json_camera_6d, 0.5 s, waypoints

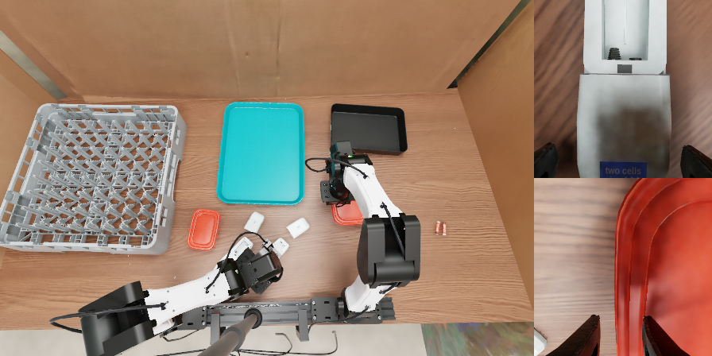R 211 71 922, 1 40 92, 100 -5 1, 22. L -22 272 880, 22 13 97, 71 65 -25, 71. Camera 945, -1 -37 -93
{"right": {"position": [0.211, 0.071, 0.922], "rotation": [-0.049, -0.917, 0.396, 0.999, -0.050, 0.009], "gripper": 0.022}, "left": {"position": [-0.022, 0.272, 0.880], "rotation": [0.666, -0.745, -0.049, 0.714, 0.654, -0.249], "gripper": 0.071}}

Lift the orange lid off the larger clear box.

{"right": {"position": [0.211, 0.070, 0.922], "rotation": [-0.051, -0.917, 0.395, 0.999, -0.052, 0.009], "gripper": 0.022}, "left": {"position": [-0.009, 0.256, 0.856], "rotation": [0.645, -0.758, -0.098, 0.714, 0.643, -0.277], "gripper": 0.072}}
